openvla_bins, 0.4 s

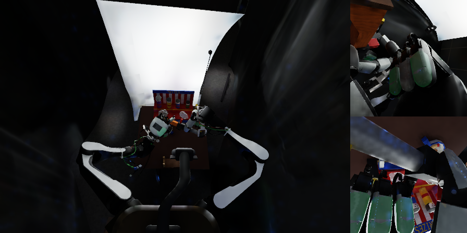R 71 69 1097, -89 26 39, -30 32 -90, 29, tips 46 99 68, 47 45 73, 21 76 6, 35 74 -11, 48 72 -25. L -20 40 1081, 83 -2 56, 28 -85 -45, 46, tips 30 -106 75, 31 -34 77, 20 -73 13, 36 -71 1, 49 -73 -16. Camera 1123, 1 -54 -84

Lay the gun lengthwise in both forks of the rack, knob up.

125 133 126 134 127 124 0 128 128 128 128 128 128 128 128 128 128 128 128 128 128 128 86 131 110 128 109 139 137 128 127 128 128 128 128 128 128 128 128 128 128 128 128 128
